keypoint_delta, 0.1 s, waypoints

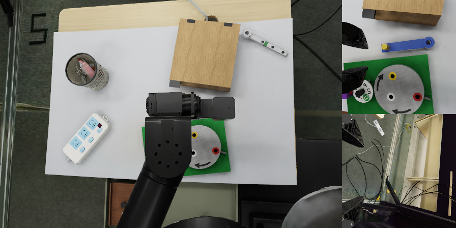R 560 670 323, -20 57 80, 97 0 24, 92. L -113 762 70, -10 100 -1, 0 -1 -100, 34. Camera 865, -17 98 10, 99 17 0

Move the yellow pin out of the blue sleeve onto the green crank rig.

L506509514513500506514500497
